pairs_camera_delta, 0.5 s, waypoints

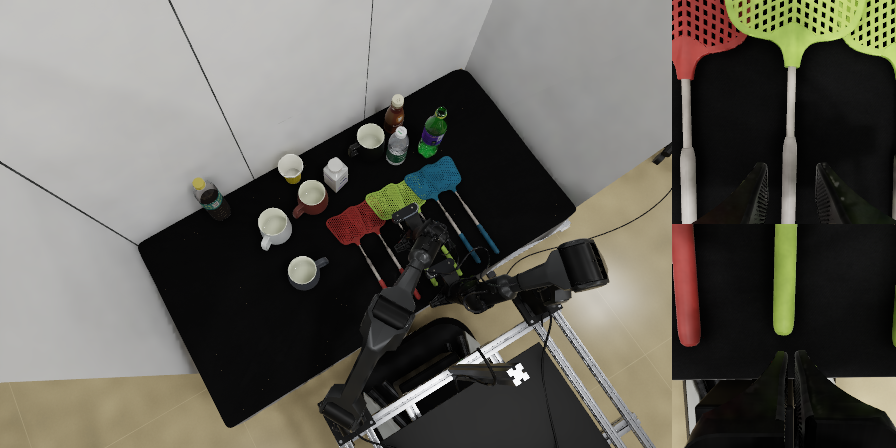R 304 183 1322, -13 5 99, 87 -47 14, 4. L 218 40 1369, -9 7 99, 87 -48 11, 27. Camera 1362, -1 -29 -96

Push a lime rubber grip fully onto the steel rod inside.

R: position x=+43 y=-35 z=-30 rotation rx=+3.5 ry=-2.1 rz=-6.9 grip=+36 | L: position x=-24 y=+19 z=-101 rotation rx=+5.9 ry=+6.5 rz=+14.3 grip=+1
